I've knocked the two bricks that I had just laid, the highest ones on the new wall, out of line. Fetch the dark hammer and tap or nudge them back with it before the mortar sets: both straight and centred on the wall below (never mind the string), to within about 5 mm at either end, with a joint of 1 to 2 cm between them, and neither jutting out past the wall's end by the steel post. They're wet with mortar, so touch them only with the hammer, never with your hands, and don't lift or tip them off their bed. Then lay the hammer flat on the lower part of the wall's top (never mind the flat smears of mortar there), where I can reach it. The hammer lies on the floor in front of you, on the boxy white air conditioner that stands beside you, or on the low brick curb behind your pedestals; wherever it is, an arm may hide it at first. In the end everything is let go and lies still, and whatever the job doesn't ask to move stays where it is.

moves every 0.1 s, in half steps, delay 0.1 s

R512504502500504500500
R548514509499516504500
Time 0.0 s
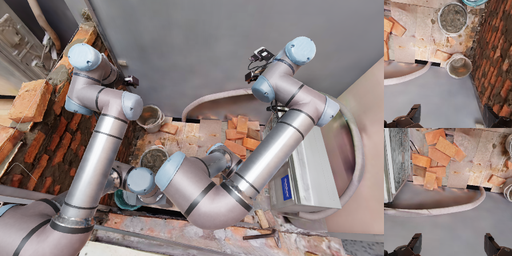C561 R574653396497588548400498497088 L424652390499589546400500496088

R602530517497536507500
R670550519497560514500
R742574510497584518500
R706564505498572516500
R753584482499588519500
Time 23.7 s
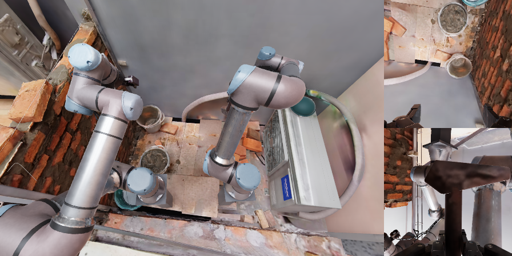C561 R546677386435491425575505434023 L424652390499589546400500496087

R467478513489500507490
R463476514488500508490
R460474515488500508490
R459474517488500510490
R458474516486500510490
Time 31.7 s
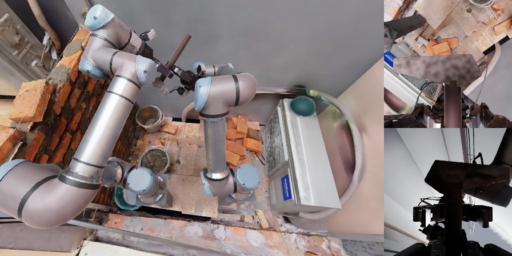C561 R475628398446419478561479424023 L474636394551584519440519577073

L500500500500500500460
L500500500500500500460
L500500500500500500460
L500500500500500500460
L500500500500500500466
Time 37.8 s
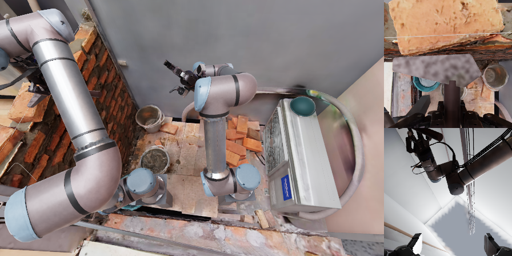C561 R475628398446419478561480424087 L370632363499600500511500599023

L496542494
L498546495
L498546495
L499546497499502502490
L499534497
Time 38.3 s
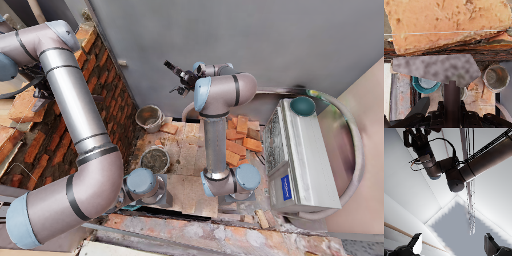C561 R475628398446419478561480424087 L369638363498600501511500599023

L496530499
L496528500
L494528500
L494526500
L489520500
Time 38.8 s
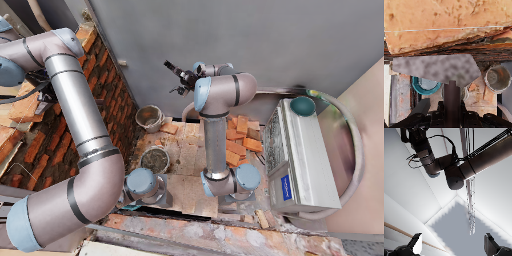C561 R475628398446419478561480424087 L369643363497600500512500599023

L485514499
L483508500
L483506500
L482504502
L482502502
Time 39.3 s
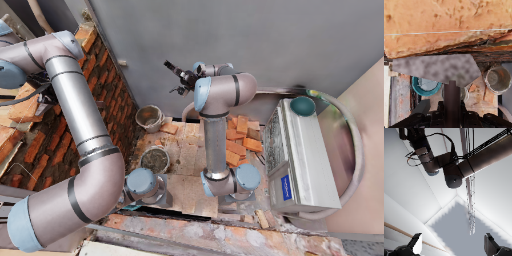C561 R475628398446419478561480424087 L367645362497600500512500599023

L484500503
L485498501
L487498501
L487498501
L489500502
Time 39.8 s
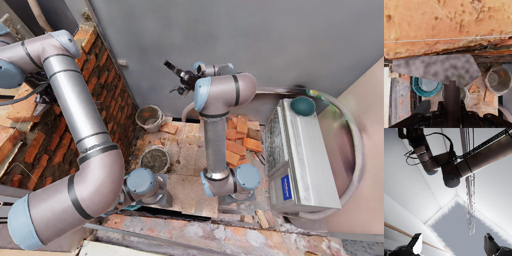C561 R475628398446419478561480424087 L365645362497600500512500599023

L489500502
L491500501
L493500502
L493500502
L493500502
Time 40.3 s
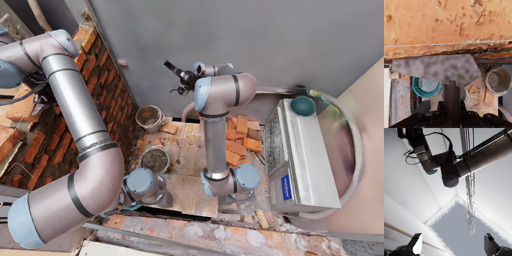C561 R475628398446419478561480424087 L363645363497600500512500599023

L491500501
L491498501
L491498501
L491498501
L490500503
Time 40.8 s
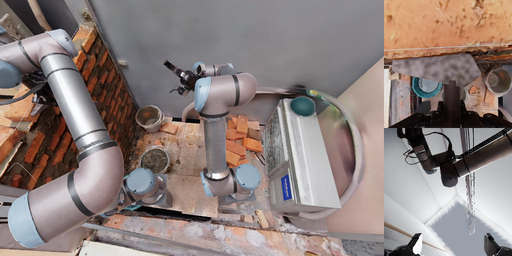C561 R475628398446419478561480424087 L362645363497600500512500599023

L493500502
L495500502
L496500500
L497498501
hold
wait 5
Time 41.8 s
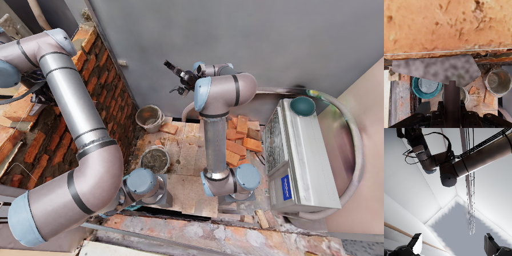C561 R475628398446419478561480424087 L361645363497600500512500599023

L499502497
L500502496500504500490
L500502496
L500502496
L508488495
L519476494
L521442495500494500490
L520410499502486501490
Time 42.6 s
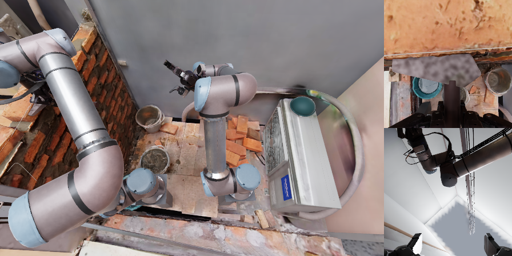C561 R475628398446419478561480424087 L361645362497600500514500599023

L513416499506470502490
L508432501507458503490
L504452500507446503490
L502466501509440504490
L500474500509436504490
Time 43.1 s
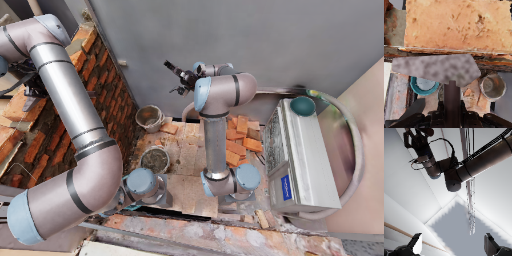C561 R475628398446419478561480424087 L363634362496600502501498600023

L501476498509436504490
L500478500509434504490
L500478500509434504490
L502484501507450503490
L502488501506466502490
